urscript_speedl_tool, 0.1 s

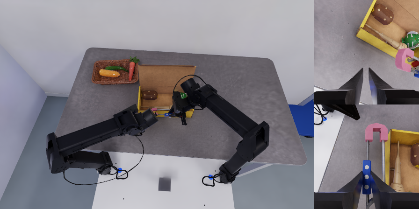R 80 788 405, -60 80 -4, -11 -3 99, 14. L -56 795 362, 10 86 50, 86 -32 38, 9. Camera 957, 1 86 50, 100 -2 0

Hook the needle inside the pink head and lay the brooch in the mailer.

speedl(in_tool([0.011, 0.152, 0.014, -0.13, -0.32, 0.04]), a=5) # right
rq_move(255) # right
speedl(in_tool([0.025, -0.019, 0.001, 0.00, 0.24, 0.45]), a=5) # left
rq_move(255) # left
